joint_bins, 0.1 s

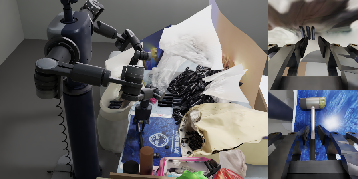R joints -9 88 -27 -70 103 55 -38, 382 -80 22, -13 18 -98, 97 21 -9, 27. L joints 39 62 -11 -99 108 -97 111, 217 280 14, -34 5 -94, -1 -100 -5, 30. Camera 502 -1497 1273, -9 82 -56, 99 11 0

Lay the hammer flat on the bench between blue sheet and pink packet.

128 128 128 128 128 128 128 94 128 128 128 128 128 128 128 111
